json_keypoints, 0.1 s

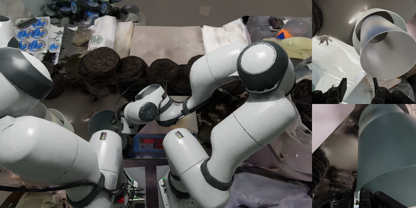R 327 146 246, 40 45 -80, -71 70 4, 7. L 396 582 370, -21 31 -93, -88 -47 4, 49. Camera -109 -3 1092, 50 -5 -87, -6 -100 3
{"right": {"points": [280.0, 92.2, 342.5, 337.3, 136.4, 245.8, 317.7, 155.7, 247.0]}, "left": {"points": [421.5, 545.0, 480.9, 365.5, 565.6, 371.1, 426.6, 598.4, 368.1]}}

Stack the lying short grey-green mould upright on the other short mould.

{"right": {"points": [282.7, 94.9, 334.6, 338.6, 141.6, 238.8, 324.3, 156.2, 239.7]}, "left": {"points": [421.4, 544.9, 480.9, 365.1, 565.4, 371.1, 427.0, 598.6, 368.1]}}
